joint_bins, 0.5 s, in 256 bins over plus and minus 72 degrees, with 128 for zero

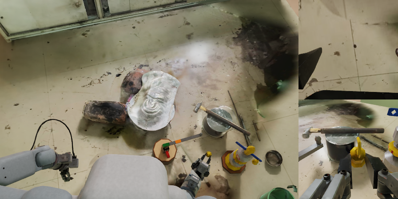R joints -91 51 -8 109 29 20 71, 317 -343 227, 79 -51 -34, -52 -85 6, 21. L joints -1 -7 89 -106 -18 19 26, 227 363 135, 4 -17 -98, -99 -17 -1, 101. Camera -7 -37 1476, 45 1 -89, 5 -100 2

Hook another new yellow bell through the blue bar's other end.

135 136 151 112 140 133 121 0 128 128 128 128 128 128 128 254
